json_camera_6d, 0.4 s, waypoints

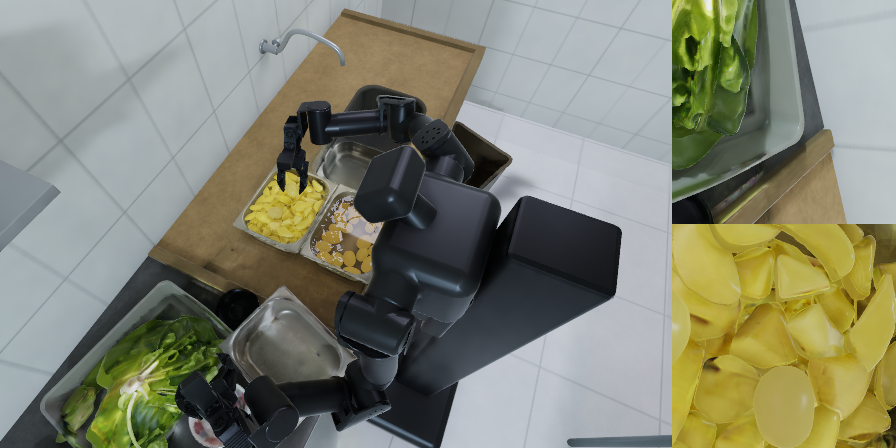R -159 -125 1398, -9 74 66, -98 -17 6, 55. L -351 370 987, -55 -25 80, 75 -57 34, 103. Camera 1281, 0 -50 -86
{"right": {"position": [-0.159, -0.125, 1.398], "rotation": [-0.158, 0.647, -0.746, -0.983, -0.172, 0.058], "gripper": 0.055}, "left": {"position": [-0.351, 0.370, 0.987], "rotation": [-0.375, -0.781, -0.499, 0.748, -0.573, 0.335], "gripper": 0.103}}

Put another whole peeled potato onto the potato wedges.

{"right": {"position": [-0.171, -0.129, 1.405], "rotation": [-0.314, 0.590, -0.744, -0.939, -0.309, 0.151], "gripper": 0.049}, "left": {"position": [-0.351, 0.370, 0.987], "rotation": [-0.375, -0.781, -0.499, 0.748, -0.573, 0.335], "gripper": 0.103}}
